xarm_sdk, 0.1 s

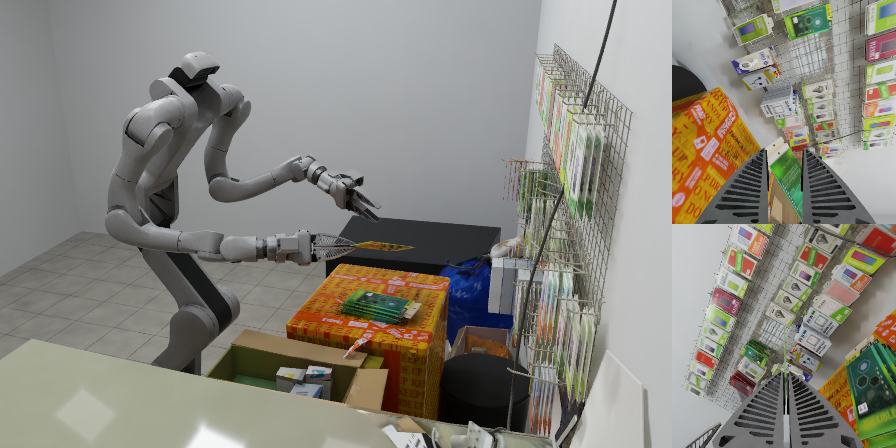R 538 -103 184, 93 37 2, 20 -46 -87, 4. L 545 125 214, 87 -42 -26, 12 -32 94, 45. Camera 1057 -1673 855, -32 88 -34, 94 34 0
right.set_servo_cartesian([538.2, -102.7, 183.8, -88.8, -29.9, -68.8])
right.set_gripper_position(26)
left.set_servo_cartesian([544.7, 125.3, 214.0, 105.3, -13.2, 60.6])
left.set_gripper_position(316)

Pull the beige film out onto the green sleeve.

right.set_servo_cartesian([537.2, -95.6, 181.0, -89.6, -9.7, -70.1])
right.set_gripper_position(0)
left.set_servo_cartesian([571.2, 104.0, 215.9, 102.7, -4.1, 58.5])
left.set_gripper_position(261)
